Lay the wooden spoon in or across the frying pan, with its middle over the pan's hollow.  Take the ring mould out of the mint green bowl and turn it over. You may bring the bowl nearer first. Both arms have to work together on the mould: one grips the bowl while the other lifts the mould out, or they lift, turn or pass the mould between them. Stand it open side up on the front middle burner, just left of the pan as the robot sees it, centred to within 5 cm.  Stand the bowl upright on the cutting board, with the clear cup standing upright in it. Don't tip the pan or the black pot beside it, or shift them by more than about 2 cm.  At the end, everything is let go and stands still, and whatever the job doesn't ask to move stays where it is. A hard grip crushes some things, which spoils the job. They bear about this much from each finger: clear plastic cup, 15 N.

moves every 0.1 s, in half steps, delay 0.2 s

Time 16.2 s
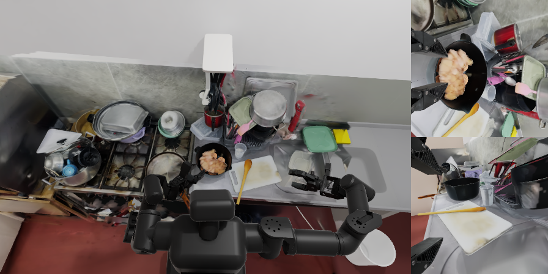C557 R609798377421544543539590479108e633729292 L493794390549553569581499442050e423800303

L573508453485500510500e498474576
L569510453488502509500
L562508456491500509500
L560508455491500509500e439384633
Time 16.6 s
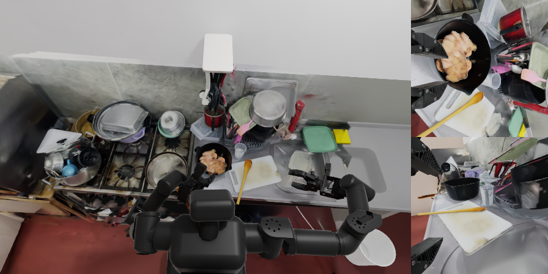C557 R609798377421544543539590479108e633729292 L508794381545563564582499443045e421793322

L554510459494500511500e461352652
L554512459496500512500
L552512462496500512500
L553518469496500512495
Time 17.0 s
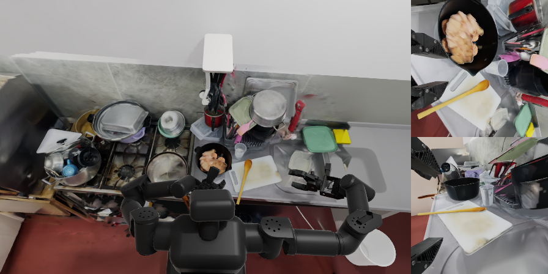C557 R609798377421544543539590479108e633729292 L521795372541569559584496446045e417773345

L553522474497500510495
L553526474495500509500
L551536482497500505500e581464526
L550544491498498504500e571488511
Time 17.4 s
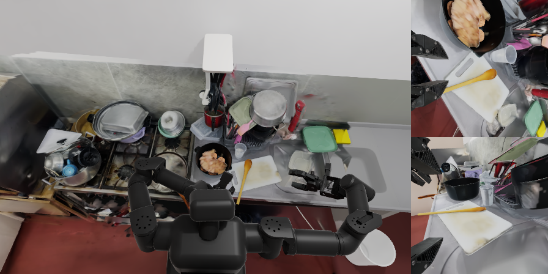C557 R609798377421544543539590479108e633729292 L533799365536575556585498447042e430753362

L544546494
L530528496
L521528495
L521528500e527498501
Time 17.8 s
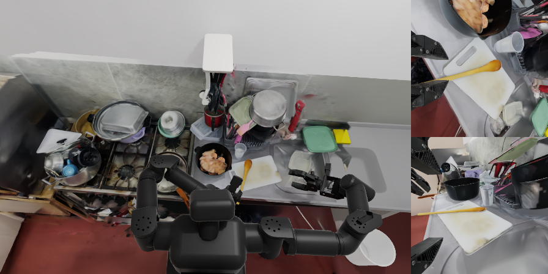C557 R609798377421544543539590479108e633729292 L542807363534576555585500447041e443750365

L519530499e527496501
L514522503
L512516502
L510514499
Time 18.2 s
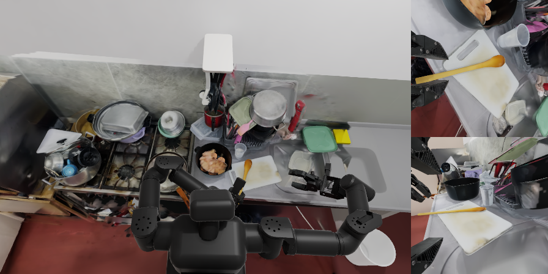C557 R609798377421544543539590479108e633729292 L546812363534576555585499447041e448751365

L510514499
L510514499
L509514500
L507512499
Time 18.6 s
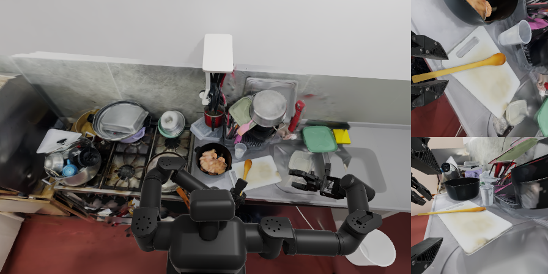C557 R609798377421544543539590479108e633729292 L548815363534576555585500447041e450752364

L505508498
L504504497
hold
hold
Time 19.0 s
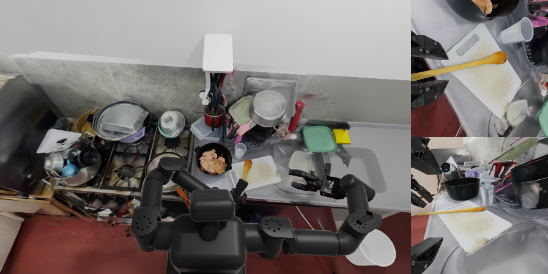C557 R609798377421544543539590479108e633729292 L549817363534576555585500448041e451753364

hold
L505516507
L509530516
L509536521499498502495
L510536519501498503495
L506530510
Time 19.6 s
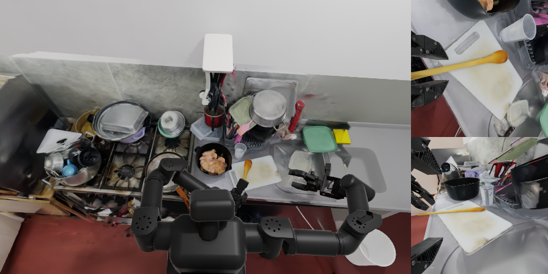C557 R609798377421544543539590479108e633729292 L551820365534576555585499448040e452754363

L501524503e497528489
L500512500500500500463e493522492
L497506501498498499463
L499500502500498500474
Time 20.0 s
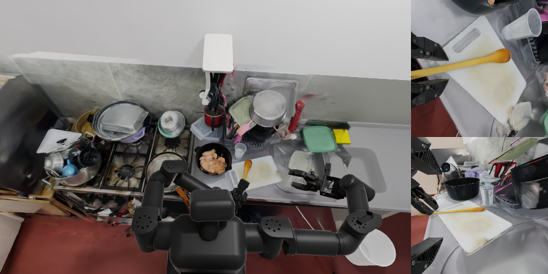C557 R609798377421544543539590479108e633729292 L552825367534576556585500448037e453757362

L499500502500498500484
L499500502500500500484
L500500500500500500484
L499474502
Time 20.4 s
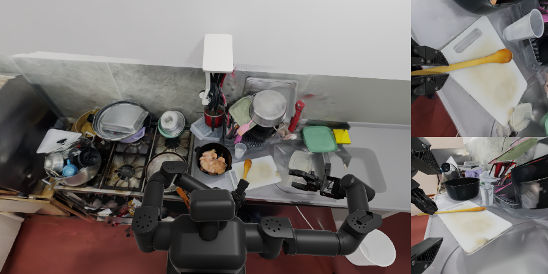C557 R609798377421544543539590479108e633729292 L552826367533576555586500449016e453758362

L497450501500502500490
L495416504501514498490
L488398505501524498490
L486386509503526499490
L486386509503526499490e448424515
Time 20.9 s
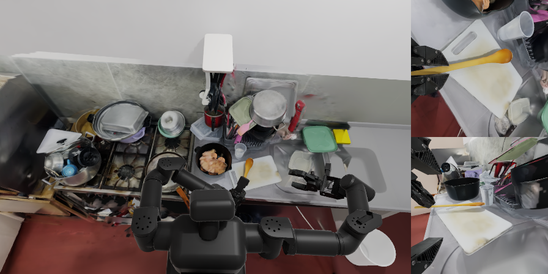C557 R609798377421544543539590479108e633729292 L551816366536577552582500443016e449752364

L493428508504516497490e468458508
L500470509
hold
hold
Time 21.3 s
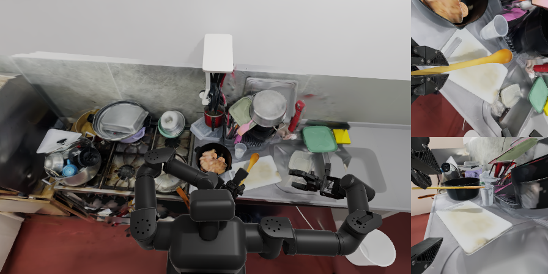C557 R609798377421544543539590479108e633729292 L549799367544577547574500432016e441740367

hold
L475490516
L453482532
L442476544
L462482527
L458486523
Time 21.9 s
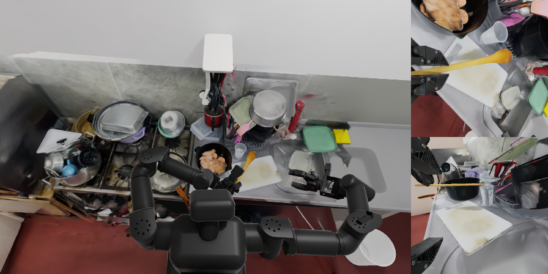C557 R609798377421544543539590479108e633729292 L542797371544577547573500432016e434738366

L445486522
L435484533
L459488521
L457492513502502501490
